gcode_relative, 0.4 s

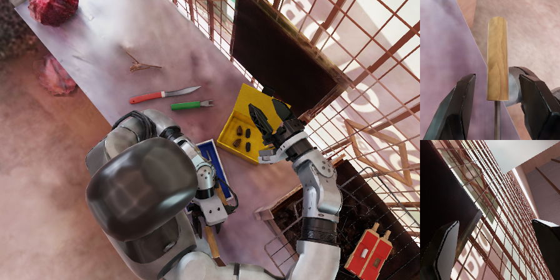R 321 30 273, 14 98 -16, -82 21 53, 65. L 65 -99 59, -46 -72 -52, -89 40 24, 40. Camera 89 -77 867, 16 20 -97, 78 -63 0

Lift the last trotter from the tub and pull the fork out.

T1 G91 G1 X0.3 Y-0.2 Z-0.1 A0.0 B0.0 C0.0 S64.6
T2 G91 G1 X-3.6 Y-5.6 Z-4.2 A0.0 B0.0 C0.0 S39.8
